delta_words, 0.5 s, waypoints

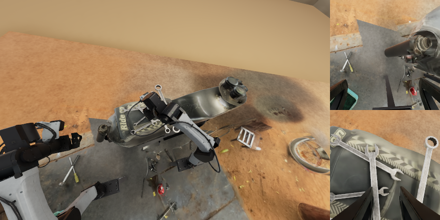R -23 576 299, -37 79 49, 75 -6 66, 37. L -395 584 111, -10 89 45, 97 -1 24, 98. Camera 643, 12 88 46, 99 -13 0

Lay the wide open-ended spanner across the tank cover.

R left 21 down 8 near 7 tipnear 1 ccw 5 tipright 1 open 1 L right 0
